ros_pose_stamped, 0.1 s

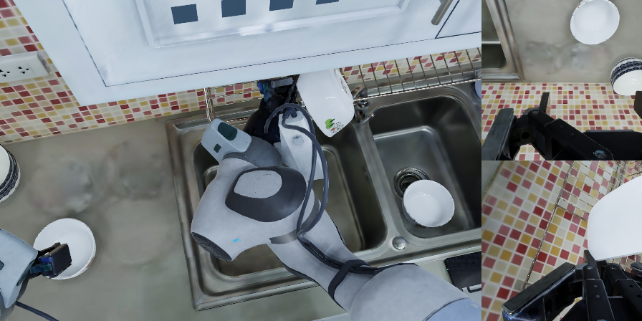R 561 -162 432, 81 -57 -15, -38 -32 -87, 6. L 345 313 403, 48 1 -88, -2 100 0, 88. Camera 141 18 1113, 38 -8 -92, -20 -98 0
right_pose: {position: {x: 0.5614, y: -0.1623, z: 0.4325}, orientation: {x: -0.505, y: 0.564, z: -0.636, w: 0.148}}
right_gripper: {position: 0.0061}
left_pose: {position: {x: 0.3453, y: 0.3127, z: 0.4029}, orientation: {x: -0.010, y: 0.969, z: 0.000, w: 0.245}}
left_gripper: {position: 0.0880}

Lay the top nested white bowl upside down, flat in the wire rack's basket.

right_pose: {position: {x: 0.6107, y: -0.1742, z: 0.4393}, orientation: {x: -0.518, y: 0.527, z: -0.660, w: 0.133}}
right_gripper: {position: 0.0004}
